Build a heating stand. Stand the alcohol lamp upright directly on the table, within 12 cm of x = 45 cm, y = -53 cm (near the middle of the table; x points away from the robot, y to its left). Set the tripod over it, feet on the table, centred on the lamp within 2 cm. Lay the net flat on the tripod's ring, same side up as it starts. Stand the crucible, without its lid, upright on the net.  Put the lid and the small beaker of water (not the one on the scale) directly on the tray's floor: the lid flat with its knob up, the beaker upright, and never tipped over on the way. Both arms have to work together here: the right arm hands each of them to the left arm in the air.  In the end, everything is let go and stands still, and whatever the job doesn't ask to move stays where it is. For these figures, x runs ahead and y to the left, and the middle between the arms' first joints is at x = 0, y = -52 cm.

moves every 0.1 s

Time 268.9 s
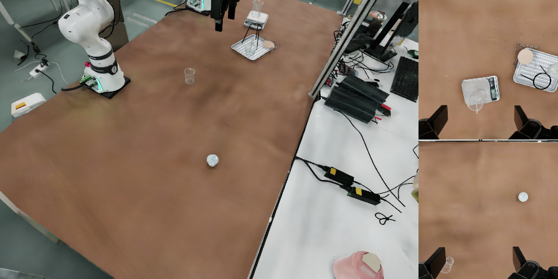C555 R521596426509599494454499411088e407550476 L634598652495600502452500412088e534551706

L496505494500502500467
L492511488500504500467
L483522476500507500468
L476530465499511499485
L467540455499514499500
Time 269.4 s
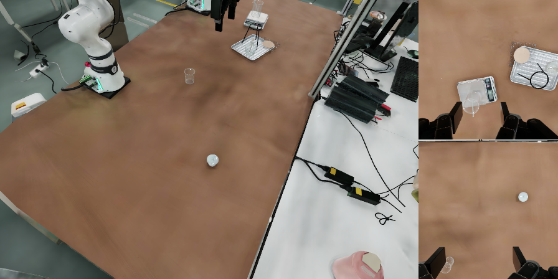C555 R521596426509599494454499411088e407550476 L630605645495600503447499415055e534551705

L459545450499517498500
L454548449498518498500
L452548450498519498500
L452548452498519498500
L453547452498519498500
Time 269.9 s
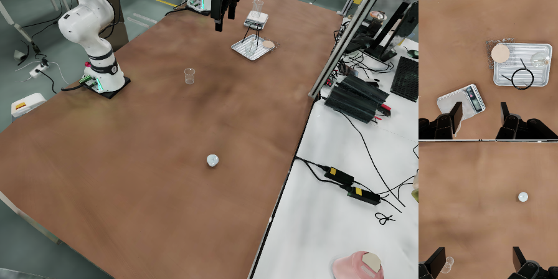C555 R521596426509599494454499411088e407550476 L615624623496600503430499429055e530551702

L455547452498519498500
L456547451498520498500
L459548449498520498500
L461550447499520498500
L464552446499520498500
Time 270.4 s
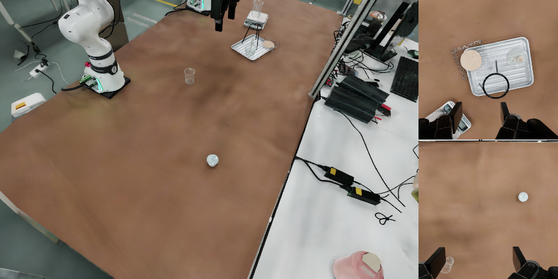C555 R521596426509599494454499411088e407550476 L597643603497600501416498446055e529552697

L465553444499520498500
L467555445499519498500
L468556446499519498500
L475560456500516498500
L481562464500513498500
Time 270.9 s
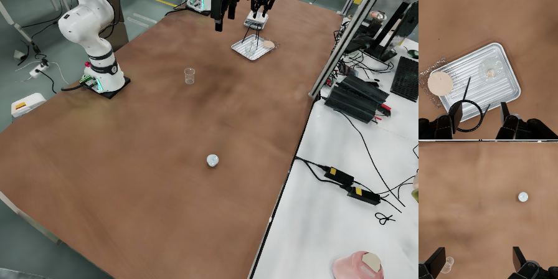C555 R521596426509599494454499411088e407550476 L583665584499600501406499466055e536558686

L491557476499508499500
L497551484499505499500
L502536491
L504524496
L504510497
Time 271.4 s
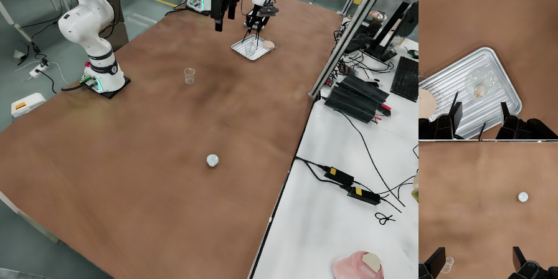C555 R521596426509599494454499411088e407550476 L580683579497600501404497472055e542564679

L504502498500500497500
L503497498500500497500
L503497498499500497500
L503497498499500497500
L503497499500499497500
L502497499
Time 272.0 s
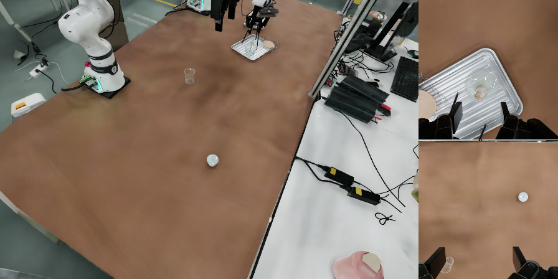C555 R521596426509599494454499411088e407550476 L581683579497600500404498472055e542564679

L502497499
L502497499
L502497499
L502497499
L502497499
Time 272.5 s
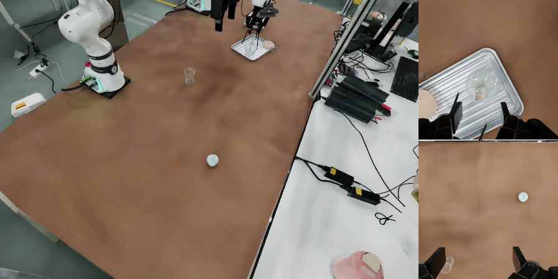C555 R521596426509599494454499411088e407550476 L581683579499600501404499471055e542564679

L502497499
L502497500
L501497501
L501498501
L500498501
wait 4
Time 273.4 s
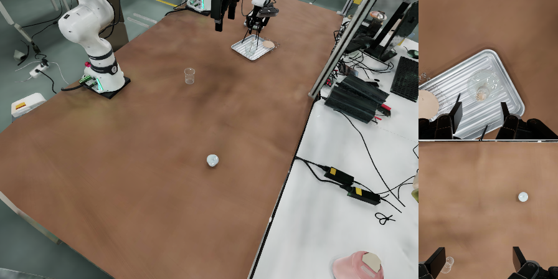C555 R521596426509599494454499411088e407550476 L581683579500600501404500471055e542564679

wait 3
L499501502
L499501502
L501510502
L502520502
L503531501
L503539499
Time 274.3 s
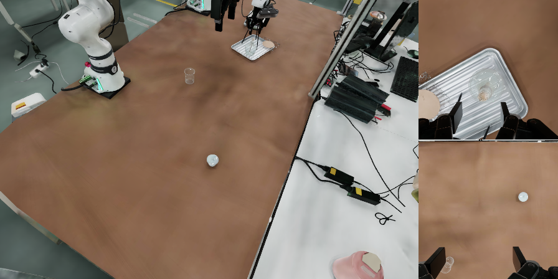C555 R521596426509599494454499411088e407550476 L582686580501600501404501471055e542565678

L501544497
L500545495
L500539495
L500532495
L500521495
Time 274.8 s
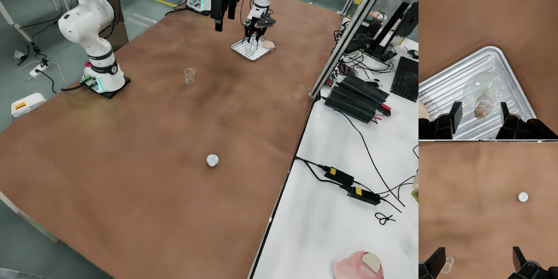C555 R521596426509599494454499411088e407550476 L582698580500600501404501471055e545569675

L500512495
L501507495499500500460
L501505495499500500460
L501505496499500501460
L501505497500500501463
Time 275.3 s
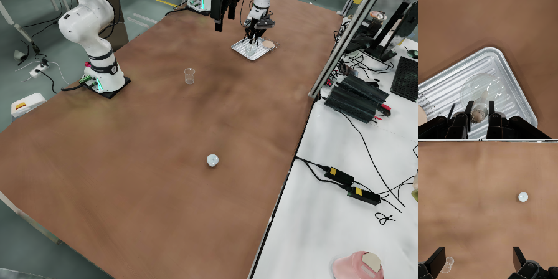C555 R521596426509599494454499411088e407550476 L582699580500600501404501471023e546570674

L501505497500500501477
L500505497500500501477
L500505497500500501477
L500505497
L500505497
L500505497
L500505497
L500495497
L500485497
L496470493
L491456491
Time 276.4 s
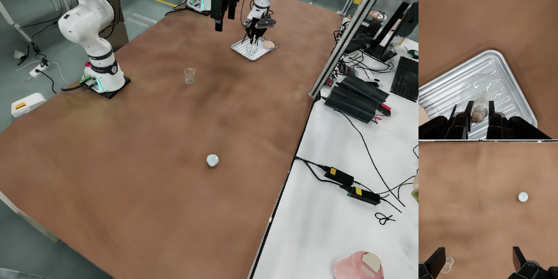C555 R521596426509599494454499411088e407550476 L583697578501600500404501471023e545570674

L471455478
L454459467
L437471455
L428482448
L427491444
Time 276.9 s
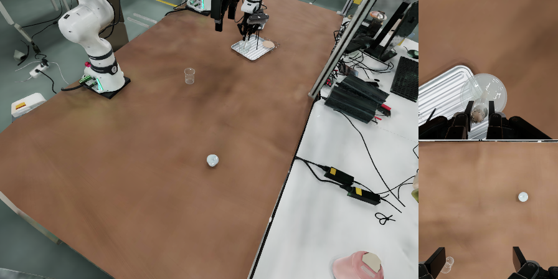C555 R521596426509599494454499411088e407550476 L565686564502600500404501472023e540569670

L430498441
L450514452
L469527464
L489533480
L502533490
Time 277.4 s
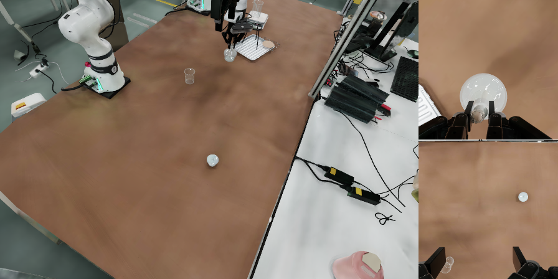C555 R521596426509599494454499411088e407550476 L546691550500600500404500472023e535577660

L507524494
L507514495
L504507495
L503503495
L502503495
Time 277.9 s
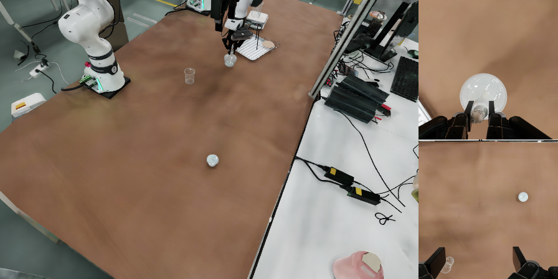C555 R521596426509599494454499411088e407550476 L547700549499600502404500472023e537582656

L502505496
L502505496
L501505497
L501505497
L501505497
L501505497
L501505497
L501505497
L501505498
L501505498
L501505498499500500527
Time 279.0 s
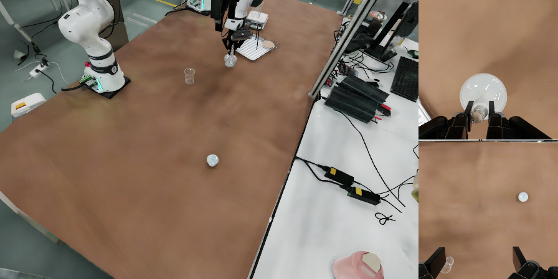C555 R521596426509599494454499411088e407550476 L548700549500600501404500471023e537582656

L501505498499500500527
L501505498500500500527
L501504499500500500517
L501501498500500500505
L501498497
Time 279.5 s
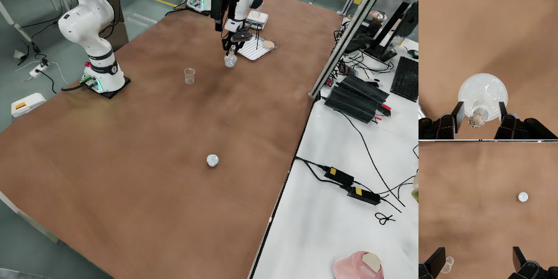C555 R521596426509599494454499411088e407550476 L548702549499600501404500471050e538583656

L501496497
L501496498
L501497498
L501497498
L501497498
L501497498
L501487498
L501478498
L500459500
L499442503
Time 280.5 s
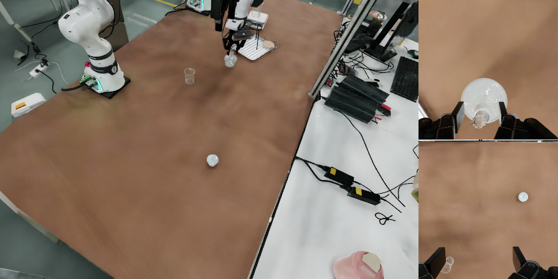C555 R521596426509599494454499411088e407550476 L549698546500600499404500471050e537582657

L502429516501494500500
L506422527501488501500
L513436546501477502500
L519454562502469503500
L523475574502463503500
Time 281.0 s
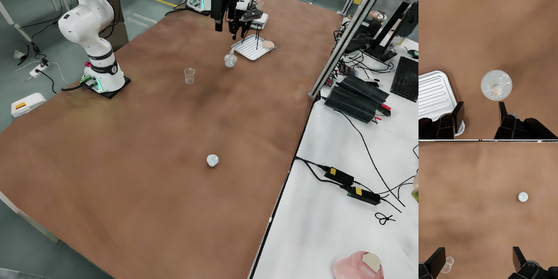C555 R521596426509599494454499411088e407550476 L555676553502600499414501450050e534570666

L525487579502461503500
L524492577501460503500
L522493574500459502500
L521492573499459502492
L521490572499459501492
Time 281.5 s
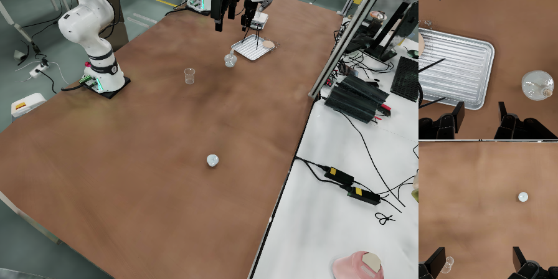C555 R521596426509599494454499411088e407550476 L568675576501600501450502413046e532560680

L521489572499459501493
L521489571498459501500
L520489570498459501500
L519490570498459501500
L518493568498459501500
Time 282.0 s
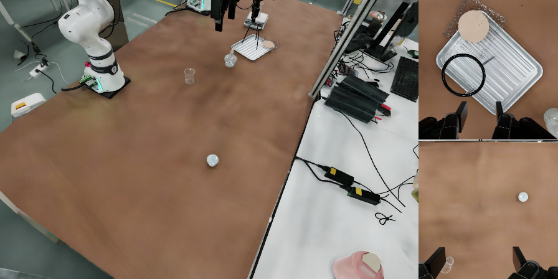C555 R521596426509599494454499411088e407550476 L580673599501600502501502400042e528553691

L518496565497460501500
L511507551497469502500
L504517539497478502500
L496520523498487502500
L491519513498493502500
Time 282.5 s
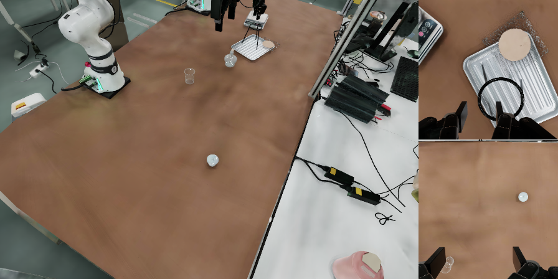C555 R521596426509599494454499411088e407550476 L587677614501600501533501406042e526551698

L491512507498496502500
L493507504498498502500
L494503503
L494502502
L494502502
L494502502
L494502502
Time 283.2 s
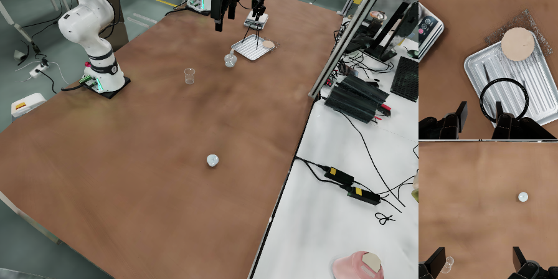C555 R521596426509599494454499411088e407550476 L586679615501600501534501406042e526551697

L494502502
L495501503
L496500503
L498499503
L499498502
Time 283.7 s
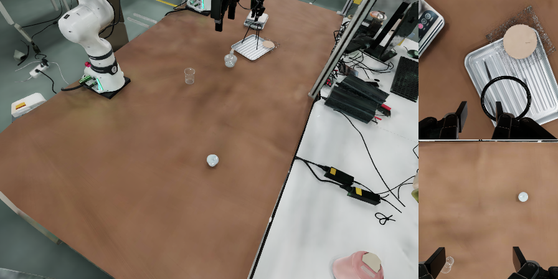C555 R521596426509599494454499411088e407550476 L585680615499600500536500407042e526551697

L499498502
L499498502
L499497502
L498497502
L498497501
L498497501
L498497501
L498497501
L498497501
L499497502
L499497502
L500497502
L499497502
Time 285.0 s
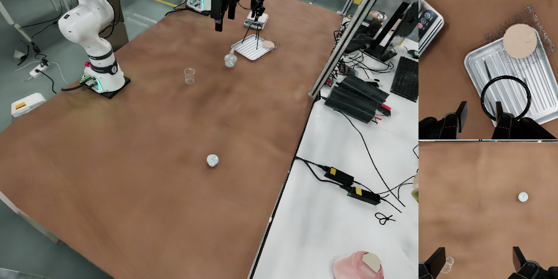C555 R521596426509599494454499411088e407550476 L585680615499600500536500407042e526551697

L499497502
L499504502
L500511502
L500517502
L500522501
L501525500
L502527499
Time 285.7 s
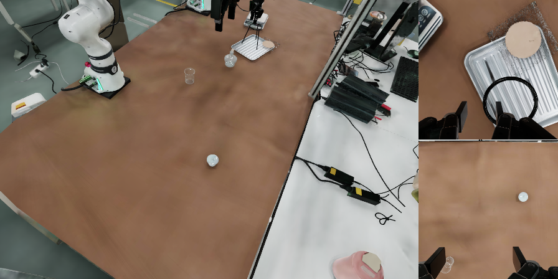C555 R521596426509599494454499411088e407550476 L584684616500600499536499407042e527551697

L503525498
L504522498
L504515498
L504510499
L505506499502501499460
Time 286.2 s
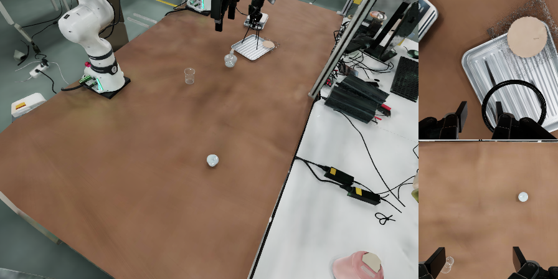C555 R521596426509599494454499411088e407550476 L584690616499600499536499407041e530553694

L505504499501501499460
L505504499501501499460
L505504499501501499476
L504504499502501499491
L504504500502501499492
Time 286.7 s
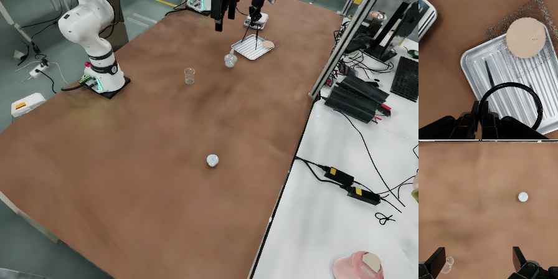C555 R521596426509599494454499411088e407550476 L584690615499600498536499407008e530553694

L504504499502501499492
L504504499
L504504499
L504504499
L504504499
L503494499
L503484499
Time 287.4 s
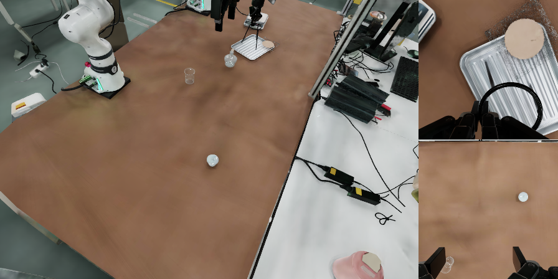C555 R521596426509599494454499411088e407550476 L584690615500600499535499406008e530553694

L501462500
L501442500
L495419496
L489404493
L472411475499501500492
